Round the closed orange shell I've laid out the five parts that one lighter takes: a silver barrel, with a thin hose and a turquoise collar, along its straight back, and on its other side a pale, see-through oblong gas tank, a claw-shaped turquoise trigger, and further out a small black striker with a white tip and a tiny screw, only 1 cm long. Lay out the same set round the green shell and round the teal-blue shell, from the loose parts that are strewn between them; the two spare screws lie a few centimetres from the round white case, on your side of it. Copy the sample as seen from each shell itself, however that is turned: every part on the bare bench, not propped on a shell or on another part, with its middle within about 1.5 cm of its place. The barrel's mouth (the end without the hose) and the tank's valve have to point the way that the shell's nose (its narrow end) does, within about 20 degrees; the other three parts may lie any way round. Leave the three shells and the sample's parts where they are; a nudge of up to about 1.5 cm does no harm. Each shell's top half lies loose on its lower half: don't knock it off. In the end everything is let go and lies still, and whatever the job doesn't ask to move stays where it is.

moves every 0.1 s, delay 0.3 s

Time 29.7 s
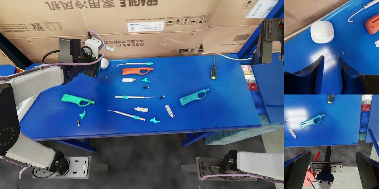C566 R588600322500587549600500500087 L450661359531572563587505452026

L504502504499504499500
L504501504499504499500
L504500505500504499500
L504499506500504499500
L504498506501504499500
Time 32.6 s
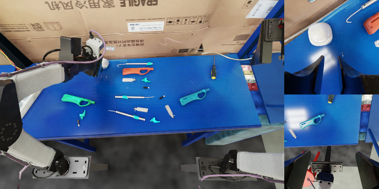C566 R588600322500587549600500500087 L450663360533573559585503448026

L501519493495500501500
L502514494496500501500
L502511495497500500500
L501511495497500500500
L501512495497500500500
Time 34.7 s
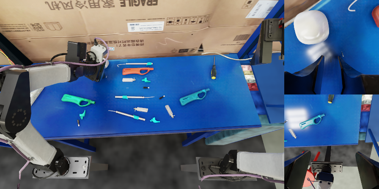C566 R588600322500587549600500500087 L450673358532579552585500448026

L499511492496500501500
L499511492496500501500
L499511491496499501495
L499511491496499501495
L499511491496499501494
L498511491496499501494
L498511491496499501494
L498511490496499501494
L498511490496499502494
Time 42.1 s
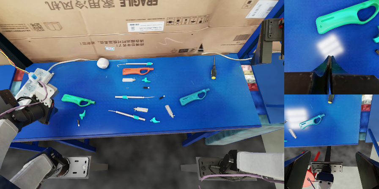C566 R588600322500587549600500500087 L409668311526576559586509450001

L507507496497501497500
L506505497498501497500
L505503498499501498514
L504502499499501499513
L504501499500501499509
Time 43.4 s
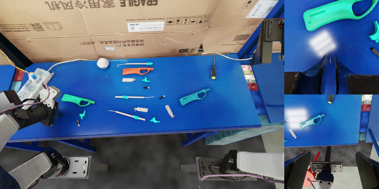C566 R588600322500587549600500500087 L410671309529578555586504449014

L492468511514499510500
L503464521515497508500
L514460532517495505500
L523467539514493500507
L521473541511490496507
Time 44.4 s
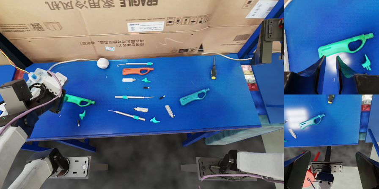C566 R588600322500587549600500500087 L422656323525566571586519452021

L512473543510488496500
L512473543510488496500
L515474545509487495500
L523474550508488494500
L516475542509489495500
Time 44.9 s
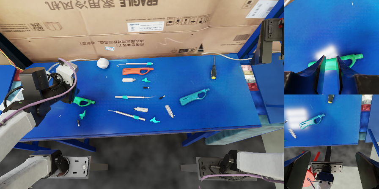C566 R588600322500587549600500500087 L430656332524567571590512459021

L515475542510488495500
L518476543509488495500
L526477549508489494500
L519476542509490495500
L518478541509489495500
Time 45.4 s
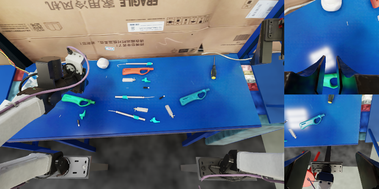C566 R588600322500587549600500500087 L441656343523568570593505464021

L521481542507488495500
L527483546506489495500
L521482539507490495500
L513490531506490497500
L508497526504491498500
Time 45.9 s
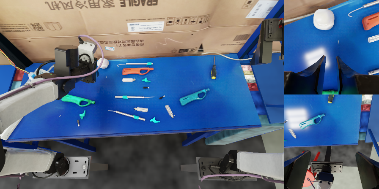C566 R588600322500587549600500500087 L451656353522568570595500470021

L508500525503492499500
L508498524504493499500
L507493522505494499500
L504492518505494500500
L502492514504495500500
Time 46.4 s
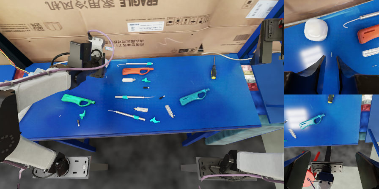C566 R588600322500587549600500500087 L455661358520571567597497475021

L500493511503495501500
L499495509503496501500
L498496508502496502500
L498497507501496502500
L498497507502496502500
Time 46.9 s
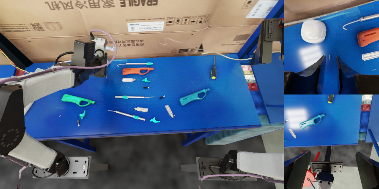C566 R588600322500587549600500500087 L456662359519572566597496476021

L499495509503496502500
L499492510504496501500
L500492510504496501500
L500492510504496501500
L500492510504496501500
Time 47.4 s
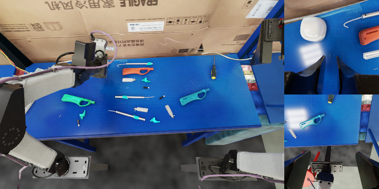C566 R588600322500587549600500500087 L456663358518574565597497477021

L500492510504497501500
L500492510504497501500
L500492510504497501500
L500492510503497501500
L500492509503497501500
L500493509503498501500
L500494507503498501500
L500494507503498501500
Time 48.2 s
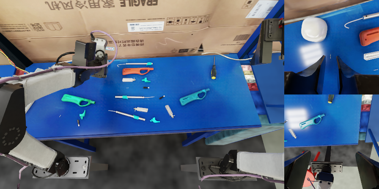C566 R588600322500587549600500500087 L456663359517574566597497478021

L500494507503498501500
L500494507503498501500
L500494507503498501500
L500495507503498500500
L500496506
L500497504
L501497504
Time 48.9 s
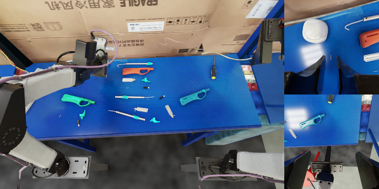C566 R588600322500587549600500500087 L456662359516573567598499479021

L501497504
L501497504
L501497504
L501497504
L501497504
L501497503
L501497503
L501498503
L501498502
L501498502
L501498502
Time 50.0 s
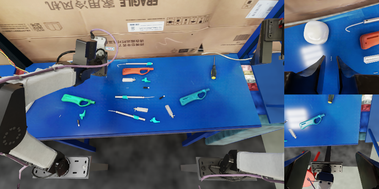C566 R588600322500587549600500500087 L455662360515573567598499480021

L501498502
L501498502
L500498502
L501498502
L500498501
L500498501
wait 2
L499511496497500501505
L497522491494500502505
L496528488492500502500
L496530487492500503500
L496527487492500502500
L496526487493500502500
L497520488494500502500
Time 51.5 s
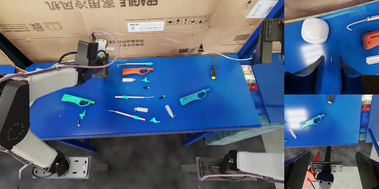C566 R588600322500587549600500500087 L455667359514575564598499480026

L497518488494500502500
L497517488495500502500
L496519488494500502500
L496518488494500502500
L496518487494500502500
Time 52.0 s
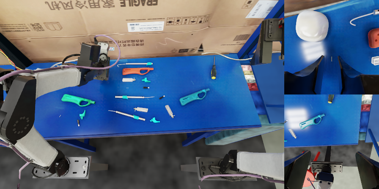C566 R588600322500587549600500500087 L455672358513578561598500480026

L496518487494500502500
L496518487494500502500
L496518487494500502500
L496518486494500502500
L495518485493500502500
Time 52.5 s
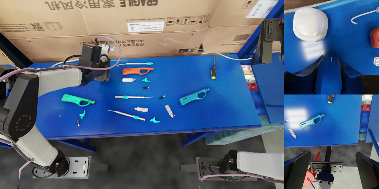C566 R588600322500587549600500500087 L455673358513579561598500480026

L495518485493500502500
L495518484493500502500
L495518484493500502500
L495518484493500502500
L495518484493500502500
L495518484493500502500
L495518485493500502500
L495517485493500502500
L495517485493500502500
L495517485493500502500
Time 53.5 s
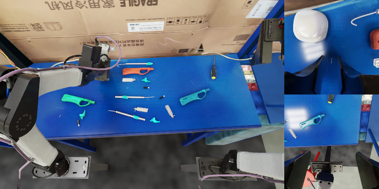C566 R588600322500587549600500500087 L455673359513578561598500480026

L495517484493500502500
L496517485493500502500
L500500500500500500500
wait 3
L500495500501500500500
L500489500
L499487497
L498486495
L498487495500500500500
L498489495
L498492494499500500500
L498495494498500501500
L498498493
L497500493497500501500
L498502493497500501500
L498503494497500501500
L498503493497500501500
L498503493497500501500
L498503494497500501500
L498503494497500501500
L498503494497500501500
L498503493497500501500
L498503493497500501500
L498503494497500501500
L498503494497500501500
L498503494497500501500
L498503493497500501500
L498503494497500501500
L498503494497500501500
L499493496499500500500
L499484498502500500500
L500478499503500499500
L500473499504500499500
L500473501504500499500
L502473504506500498500
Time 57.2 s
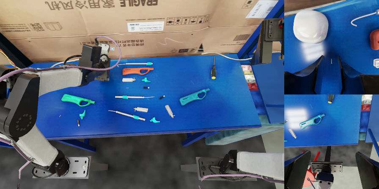C566 R588600322500587549600500500087 L455673359512578561598500480026

L503476507507500498500
L503477509507500498500
L503477509507500498500
L503477509507500498500
L503477509507500498500
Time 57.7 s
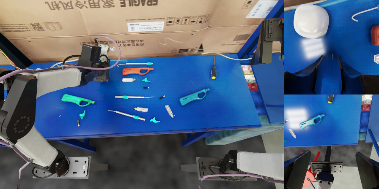C566 R588600322500587549600500500087 L454673357512580559598500480026

L503477509507500498500
L503478508507500498500
L502482507506500498500
L502490505504500499500
L502495504
L501496504
L501497504
L501497504
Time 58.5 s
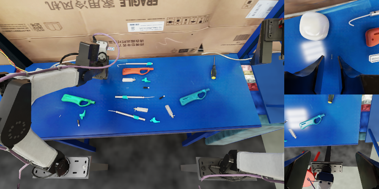C566 R588600322500587549600500500087 L455668358513577563598500480026

L501496504
L501496504
L501497504
L501497504
L501496504
L501496504
L501503502500500500500
L500508500499500500500
L500512499498500501500
L500512499
L500515498497500501500
L499518498496500501500
L499521497495500501500
L499520497495500501500
L499519497496500501500
L499518497496500501500
L499518497496500501500
L499518497496500501500
L499516498496500501500
L499515498497500501500
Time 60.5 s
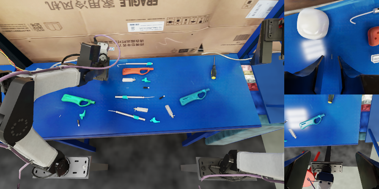C566 R588600322500587549600500500087 L455671357512578561598500481026

L499514498497500501500
L499514498
L499514498
L499514498
L499514498
L499513499
L500511499
L500506500
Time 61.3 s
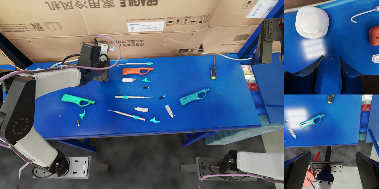C566 R588600322500587549600500500087 L454672357512579560598500481026

L500506500
L500506500
L500506500
L500506500
L500506499
L499506498
L499506497
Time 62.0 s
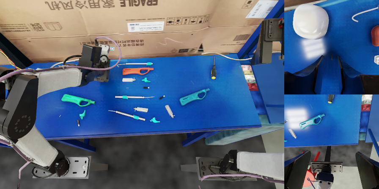C566 R588600322500587549600500500087 L455673357512579560598500481026

L499506497
L499506497
L499506497498500501495
L499506496498500501495
L498506496497500501494
L497506495497500501494
L497506495497500501494
